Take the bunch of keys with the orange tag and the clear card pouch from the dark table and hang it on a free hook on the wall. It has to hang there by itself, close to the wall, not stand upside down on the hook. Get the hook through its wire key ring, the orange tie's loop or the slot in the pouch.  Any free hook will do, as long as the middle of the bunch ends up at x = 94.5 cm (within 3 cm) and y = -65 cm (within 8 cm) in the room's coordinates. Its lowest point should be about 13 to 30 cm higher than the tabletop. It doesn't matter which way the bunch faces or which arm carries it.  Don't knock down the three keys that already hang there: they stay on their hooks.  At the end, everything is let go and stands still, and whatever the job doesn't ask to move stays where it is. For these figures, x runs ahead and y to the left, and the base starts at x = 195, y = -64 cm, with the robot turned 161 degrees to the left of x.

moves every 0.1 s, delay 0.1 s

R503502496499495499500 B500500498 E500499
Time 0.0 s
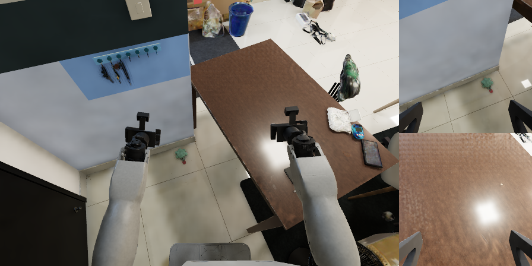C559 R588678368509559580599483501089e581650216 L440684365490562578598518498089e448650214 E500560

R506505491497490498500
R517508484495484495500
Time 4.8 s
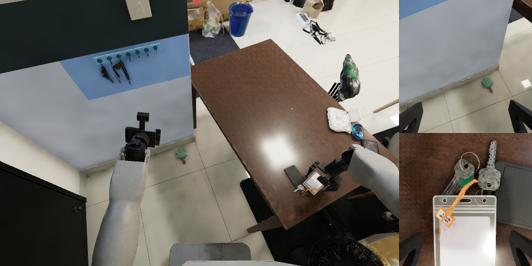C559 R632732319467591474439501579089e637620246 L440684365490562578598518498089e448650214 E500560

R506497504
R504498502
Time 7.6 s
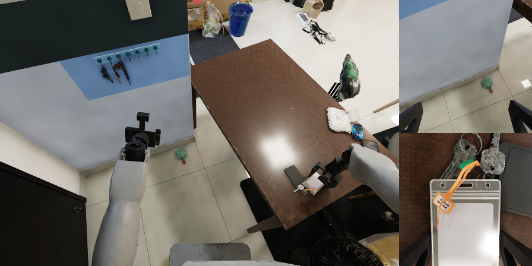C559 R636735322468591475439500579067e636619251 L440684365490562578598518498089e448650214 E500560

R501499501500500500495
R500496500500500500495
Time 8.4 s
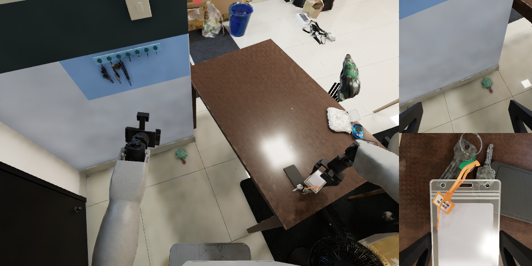C559 R633722321467591475439499579067e646610246 L440684365490562578598518498089e448650214 E500560

R510487498
R503498500
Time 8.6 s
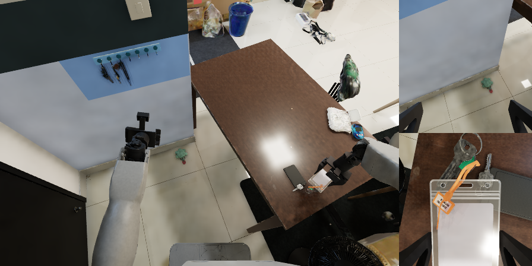C559 R636718321467591475439499579067e649607245 L440684365490562578598518498089e448650214 E500560

R497501498
R498501498
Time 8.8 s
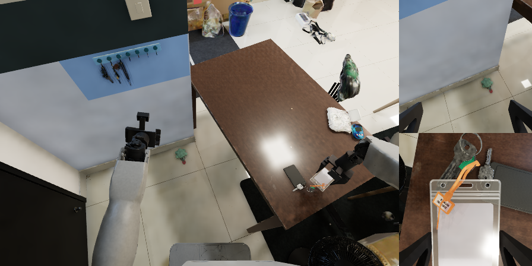C559 R637718321468592476439499579067e649607245 L440684365490562578598518498089e448650214 E500560

R498501498
hold
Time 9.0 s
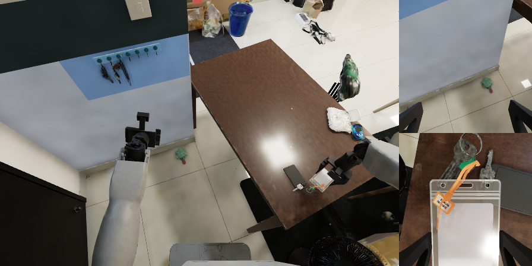C559 R636718320468591475439500579067e649607245 L440684365490562578598518498089e448650214 E500560

hold
hold
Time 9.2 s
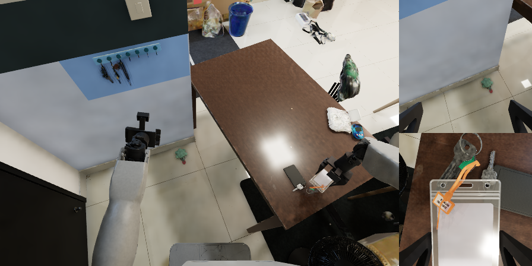C559 R636718320468591475439500579067e649607245 L440684365490562578598518498089e448650214 E500560

hold
hold
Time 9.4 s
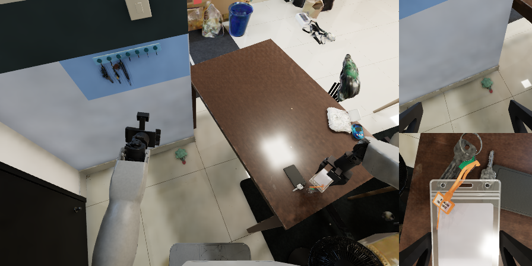C559 R636718320468591475438500579067e649607245 L440684365490562578598518498089e448650214 E500560

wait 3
B505501505
B510502509
B514503513
B518504514
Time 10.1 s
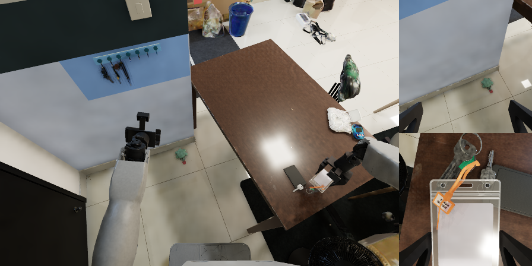C559 R636719321469591474438501578067e649607247 L439684365490562578598518499089e448650214 E500560

B519505515
B519505515
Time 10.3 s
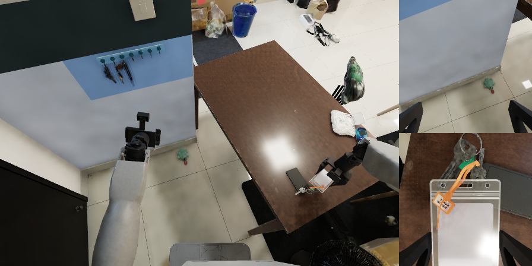C560 R634719318469591474438501578067e648607243 L438684362490562578598518499089e447651211 E500560

B519506514
B519506515
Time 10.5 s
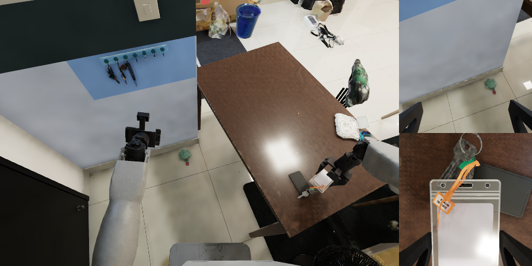C560 R635718316468591475439501579067e647607241 L439684362491562578598518497089e446650211 E500560

B519506515
B520505515
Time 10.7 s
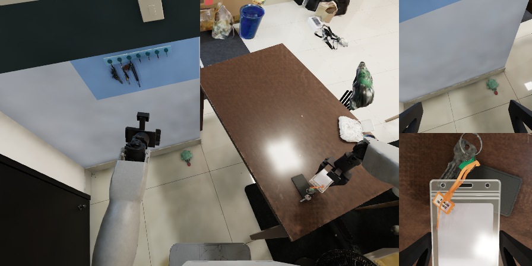C559 R634717319468591475438501579067e647605244 L438682364491562578598518498089e446649213 E500560

B520505515
B520505514
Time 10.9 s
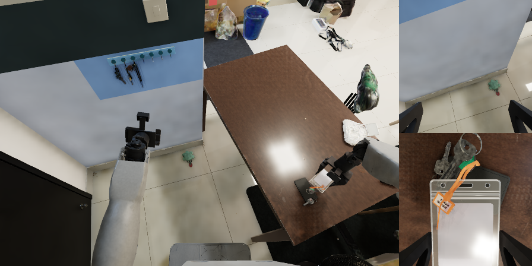C561 R632723315468591474438501578067e645611240 L436688359490562578598518498089e444655208 E500560

B519505514
B519505515
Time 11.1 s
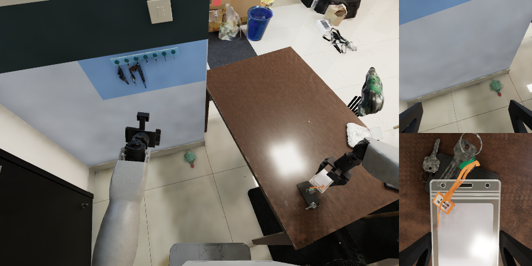C561 R639721315468591474438501579067e652609240 L443686359490562578598518498089e451653208 E500560

B519506515
B519506515
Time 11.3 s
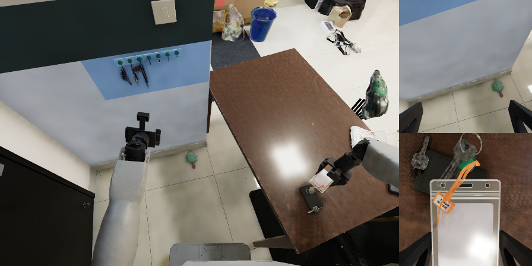C560 R636720317469591474438501578067e649608242 L439685360490562577598518499089e449652209 E500560

B520506515
B520505515
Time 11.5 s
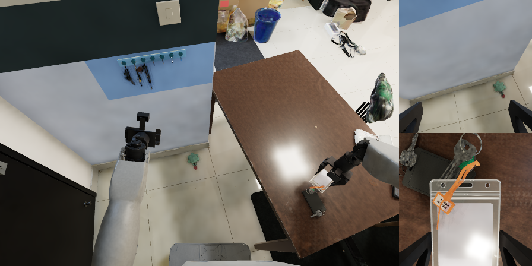C560 R638718320469591474437501578067e652606245 L441683363490562577598518499089e451650212 E500560

B520505515
B519505515
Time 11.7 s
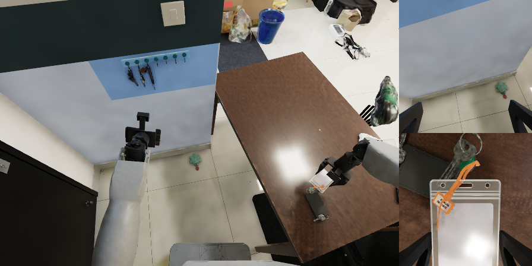C560 R636716319469591474438501578067e649604244 L440681363490562578598518499089e449648212 E500560

B519505514
B519505514
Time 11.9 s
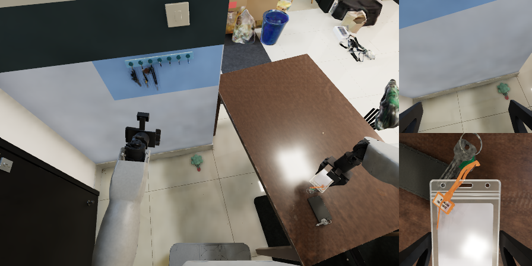C560 R639718318468591474438501579067e653606243 L443684363490562578598518498089e452650212 E500560

B519505514
B520505515
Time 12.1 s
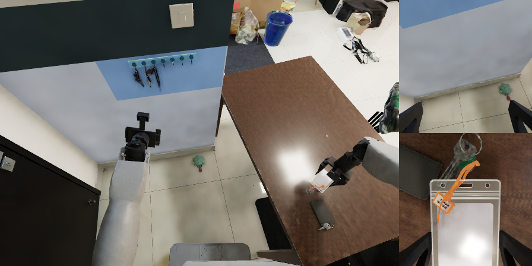C560 R635717315468591475438501579067e648606240 L439683360491562578598518498089e447649209 E500560

B520505515
B520505515
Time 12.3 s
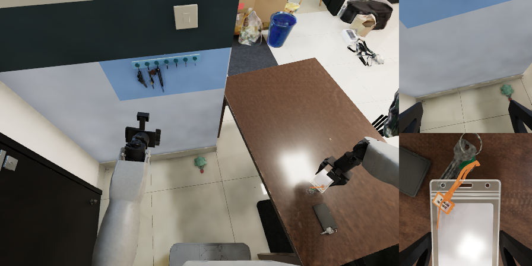C560 R635717314468591474438501578067e649605239 L439683359490562578598518498089e448649208 E500560

B520506515
B519506515
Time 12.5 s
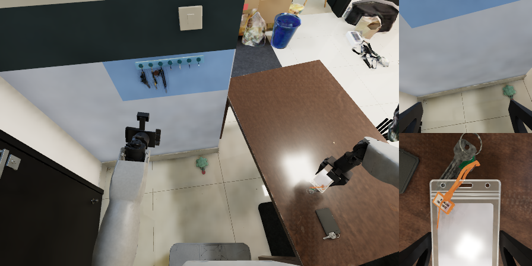C560 R635717315468591474438501578067e648605240 L439682359490562578598518498089e447649208 E500560

B519506515
B519505514
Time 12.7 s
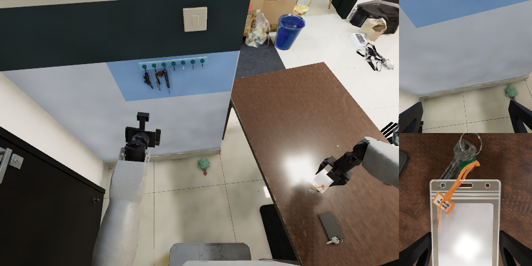C560 R638723314469591474438501578067e651611239 L442688358490562578598518499089e450655207 E500560

B519505514
B520505514
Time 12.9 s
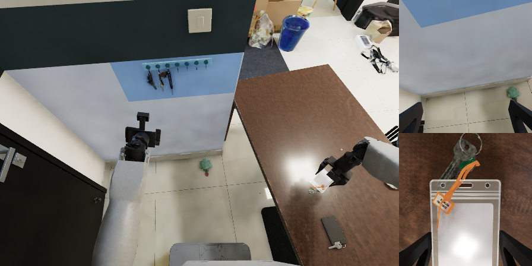C560 R637719316469591474438501578067e650607241 L440684359490562577598518499089e450651209 E500560

B520505515
B520505515
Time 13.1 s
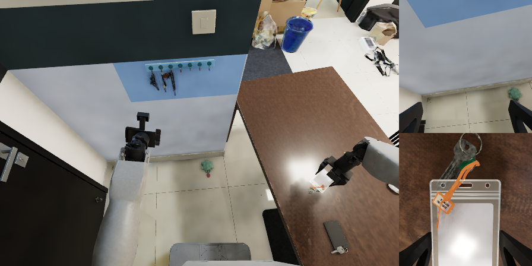C560 R638717318469591474437501578067e652605243 L441683361489562577598518499089e451649210 E500560

B520505515
B519505515
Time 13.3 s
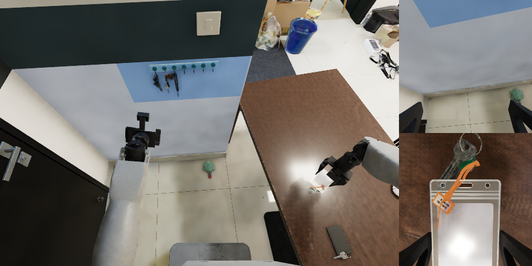C560 R637718318469591474438501578067e651606243 L441683361490562578598518499089e450650210 E500560

B519505515
B519505515
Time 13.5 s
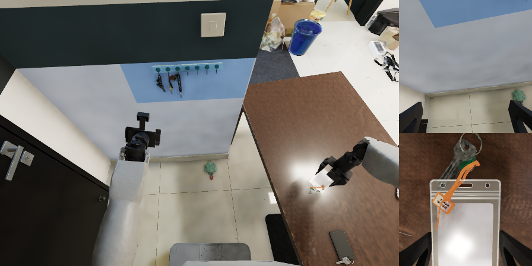C560 R629715315468591475438501579067e642604240 L433681360490562578598518498089e441647209 E500560

B520505515
B520505515
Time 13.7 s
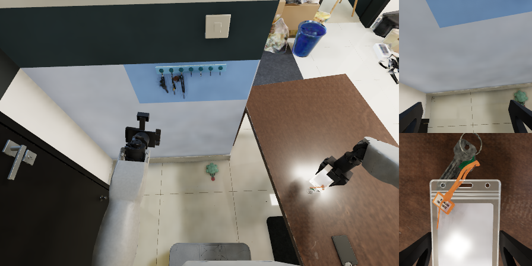C559 R635717318468591475438501579067e648605243 L439682364491562578598518498089e447649212 E500560

B520505515
B520505514
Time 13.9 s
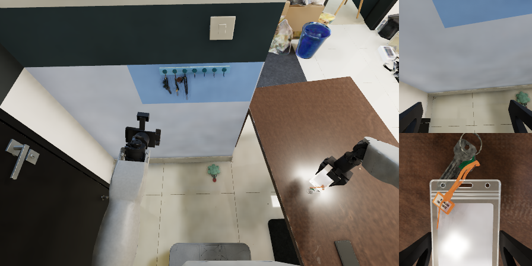C559 R635715324469591474437501578067e649603249 L439681366490562577598518499089e449647216 E500560

B520505514
B519505514
